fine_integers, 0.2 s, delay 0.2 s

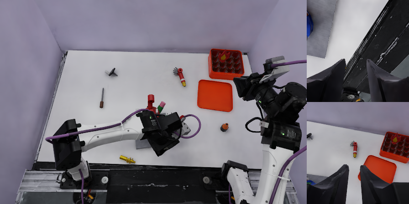R 261 -282 402, 95 30 -12, 30 -95 -8, 17. L 106 -16 126, 6 -29 -96, -87 -49 9, 33. Camera -166 15 965, 51 0 -86, 0 -100 0
26069,-28244,40191,-21608,-2526,-18947,1688,10558,-1597,12650,25190,-14535,2928,3318

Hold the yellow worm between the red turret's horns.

26078,-28255,40210,-21607,-2537,-18977,1722,8211,-1378,12915,19847,-16226,2832,3318
